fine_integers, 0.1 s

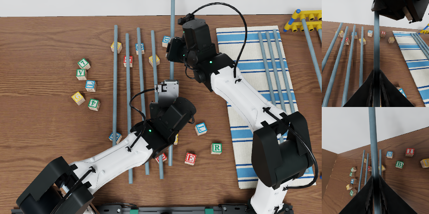R 497 -8 196, 68 41 -61, 11 -88 -46, 12. L 339 -3 151, 80 -13 -59, -7 -99 12, 12. Camera 17 31 925, 35 0 -94, -1 -100 0
49743,-795,19600,-24526,961,-10020,1194,33932,-253,15051,26756,-132,13497,1193

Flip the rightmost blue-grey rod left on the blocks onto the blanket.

48781,-702,20771,-24382,794,-10187,0,33281,-141,15783,26650,-204,13899,0
